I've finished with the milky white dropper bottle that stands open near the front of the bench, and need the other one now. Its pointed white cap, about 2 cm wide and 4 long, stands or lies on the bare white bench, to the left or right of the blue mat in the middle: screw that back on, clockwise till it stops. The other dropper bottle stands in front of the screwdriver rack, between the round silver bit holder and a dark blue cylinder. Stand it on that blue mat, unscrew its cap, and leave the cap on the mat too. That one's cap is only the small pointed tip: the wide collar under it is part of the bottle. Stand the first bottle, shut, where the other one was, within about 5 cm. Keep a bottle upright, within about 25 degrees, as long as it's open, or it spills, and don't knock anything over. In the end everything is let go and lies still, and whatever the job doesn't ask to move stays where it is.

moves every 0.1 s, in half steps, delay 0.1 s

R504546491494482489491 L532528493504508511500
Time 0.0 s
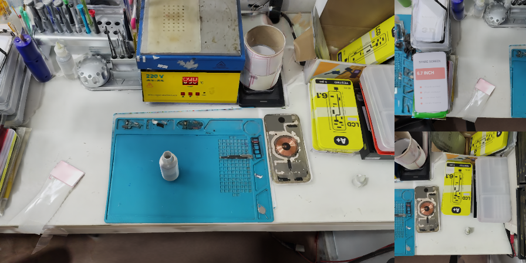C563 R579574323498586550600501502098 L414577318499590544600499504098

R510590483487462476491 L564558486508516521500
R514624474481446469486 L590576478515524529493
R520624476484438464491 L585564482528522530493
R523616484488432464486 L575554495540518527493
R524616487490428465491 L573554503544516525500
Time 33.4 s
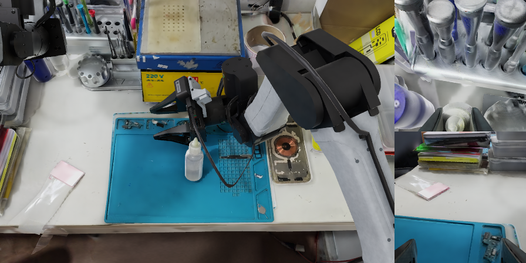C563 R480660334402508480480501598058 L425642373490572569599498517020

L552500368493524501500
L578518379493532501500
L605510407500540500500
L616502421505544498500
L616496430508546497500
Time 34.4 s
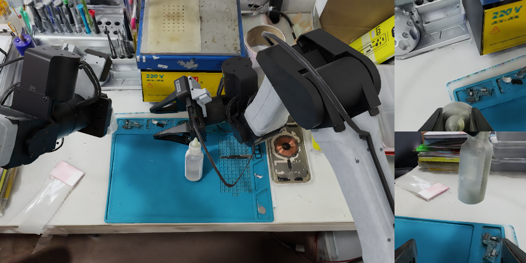C563 R480660334402508480480501598058 L459645335522575562595498469020

L550524468508524497500
L528534482505514498500
L510538492505506498500
L505532494
L503512497506502496500
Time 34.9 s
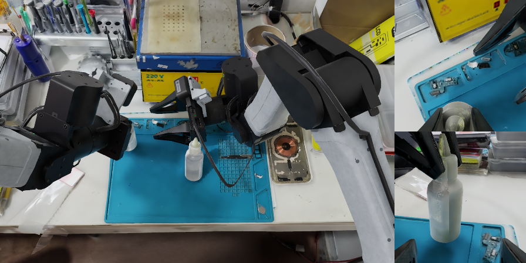C563 R480660334402508480480501598058 L467653330530575559590498457020

L504498500506502496500
L503492499505502498500
L503496495
L502500492
L502500492
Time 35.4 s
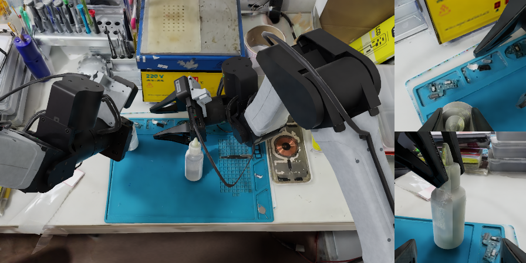C563 R480660334402508480480501598058 L467653331531573561590498457020

L500500491
L499500493
L502496496
L503494499
L502494501
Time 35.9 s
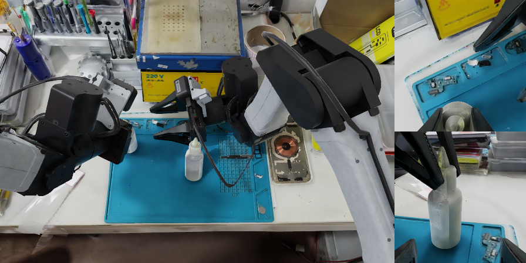C563 R480660334402508480480501598058 L467654330530574561590498457020

L502494501
L501496503
L500498500
L500498500
hold
L500506500
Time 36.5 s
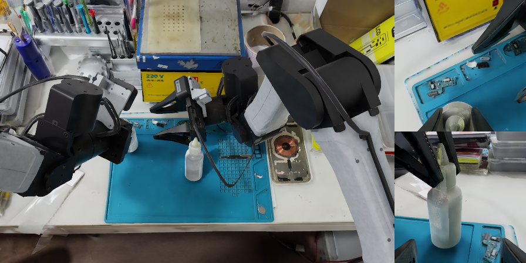C563 R480660334402508480480501598058 L467653330531573561590498456020

L500516500
L500516500500500500519
L499518497497500501519
L497518497497500501513
L498518495
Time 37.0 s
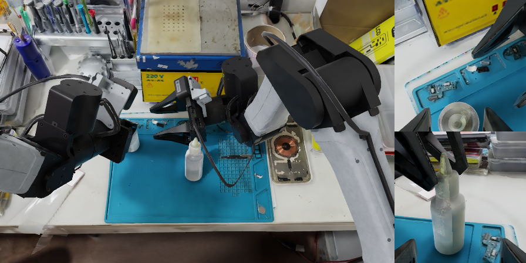C563 R480660334402508480480501598058 L468653331532571563590498456037

L496518494
L496520494494500504500
L496516494495500502500
L497510497
L495486491
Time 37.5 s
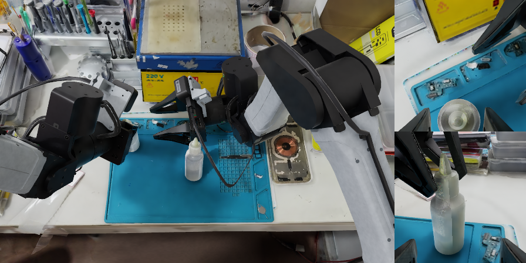C563 R480660334402508480480501598059 L467655330531572562590498456038

L493464486
L491446481
L490434480
L520446456488492501500
L553460434475484502500
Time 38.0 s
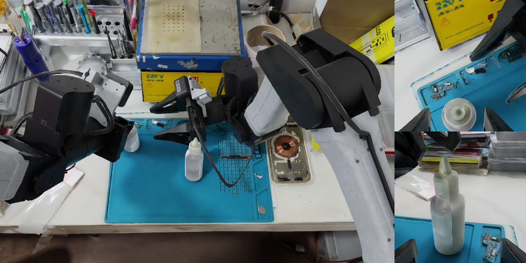C563 R480660334402508480480501598059 L467646328533570563590498456038

L587480432472474503500
L592490448476462504500
L576506465484452506500
L561514473490448507500
L543510483499448506500
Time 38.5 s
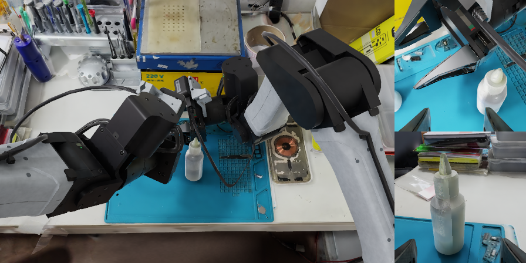C563 R480660334402508480480501598059 L490644315529579555591494460038

L536498493505452503500
L526492501509458500505
L517490506511464501505
L502488510508474502500
L492488512508480502500
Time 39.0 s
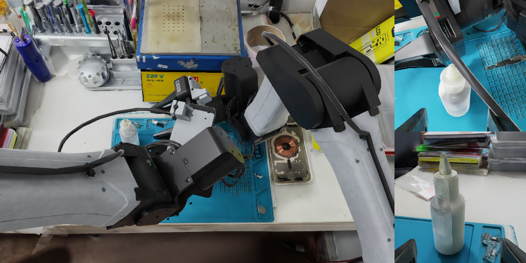C563 R480660334402508480480501598059 L500646310518579559597495477042

L488486512506484501500
L490486511505488503500
L490488511505490503500
L490488511505492504500
L494488508505494503500
